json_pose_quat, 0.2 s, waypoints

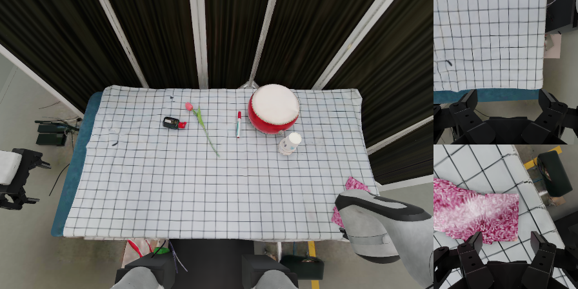R 248 -539 58, 11 -7 -99, -88 46 -12, 66. L 324 469 322, -1 -1 -100, -100 2 1, 85. Camera 234 -16 877, 37 -1 -93, 2 -100 2
{"right": {"position": [0.248, -0.539, 0.058], "rotation": [0.028, -0.518, 0.853, -0.056], "gripper": 0.066}, "left": {"position": [0.324, 0.469, 0.322], "rotation": [0.007, 0.701, -0.713, 0.001], "gripper": 0.085}}

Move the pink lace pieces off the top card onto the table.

{"right": {"position": [0.250, -0.547, 0.052], "rotation": [0.030, -0.518, 0.853, -0.057]}, "left": {"position": [0.324, 0.468, 0.322]}}
